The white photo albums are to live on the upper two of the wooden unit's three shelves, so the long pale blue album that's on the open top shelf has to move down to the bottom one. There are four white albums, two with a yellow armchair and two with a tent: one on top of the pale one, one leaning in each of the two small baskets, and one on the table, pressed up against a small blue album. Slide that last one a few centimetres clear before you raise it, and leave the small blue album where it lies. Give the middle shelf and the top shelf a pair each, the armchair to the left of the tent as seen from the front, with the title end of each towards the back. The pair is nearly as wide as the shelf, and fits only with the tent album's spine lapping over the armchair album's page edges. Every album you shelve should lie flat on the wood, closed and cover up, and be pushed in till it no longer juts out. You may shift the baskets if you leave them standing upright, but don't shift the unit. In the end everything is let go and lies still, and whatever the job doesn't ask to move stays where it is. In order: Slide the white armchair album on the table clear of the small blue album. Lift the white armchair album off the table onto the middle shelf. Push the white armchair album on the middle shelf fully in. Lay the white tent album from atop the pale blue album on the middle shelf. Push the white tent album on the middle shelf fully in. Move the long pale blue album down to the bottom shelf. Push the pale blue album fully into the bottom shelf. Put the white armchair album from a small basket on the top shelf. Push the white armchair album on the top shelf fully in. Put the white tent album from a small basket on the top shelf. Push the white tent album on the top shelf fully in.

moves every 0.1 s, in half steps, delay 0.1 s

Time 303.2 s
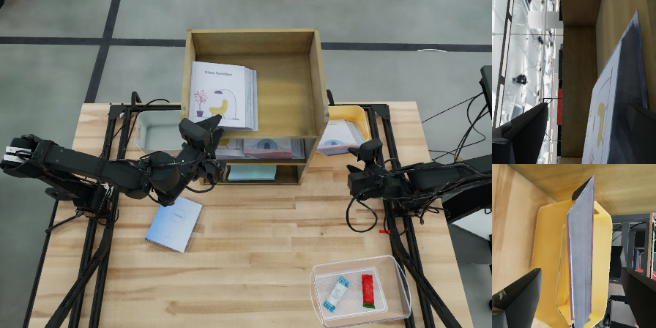C565 R576724356454549574488414549056 L486663349556501583500600499058

L484472483500500500518
L482470483500502500508
L481466479
L479464476
L469450470498502500500
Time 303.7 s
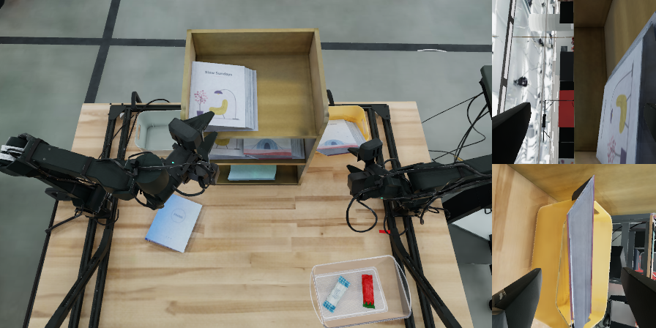C565 R576724356454549574488414549056 L482655344557501582499600499079

L461438461
L448430445500498500500
L442432436500494500500
L463460461
L487488488
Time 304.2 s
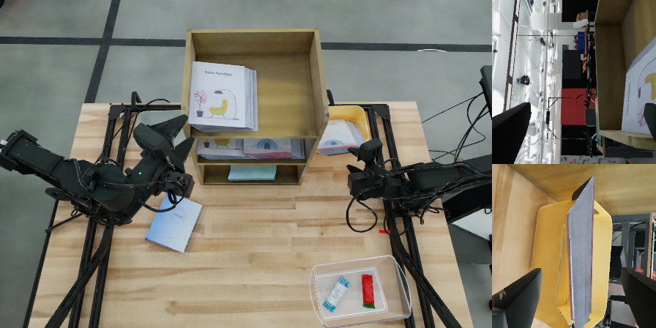C565 R576724356454549574488414549056 L471640332556501583500600499079

hold
hold
hold
hold
R490506512500502498500
R481512526
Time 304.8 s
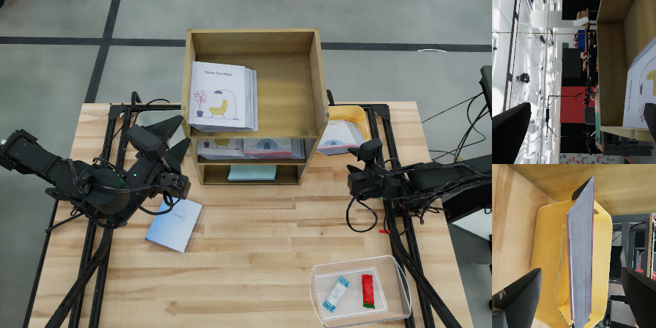C565 R576724356454549574489414550056 L471639332556501583500600499079

R474514534504502497500
R474518534503502495500
R476520533
R481520535
R484520530
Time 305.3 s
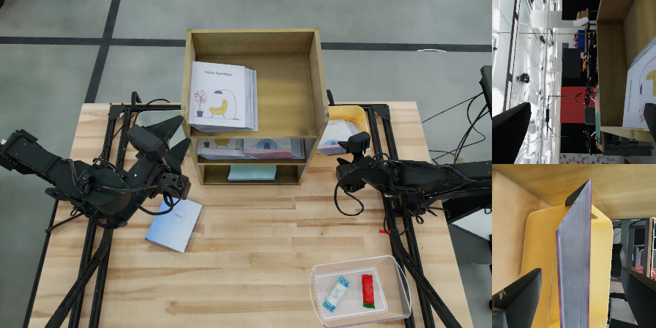C565 R570728364456549575488414549056 L471639331556501583500600499079

R485518526
R488512521
R493510518
R496506509502500498460
R500506502502500498460
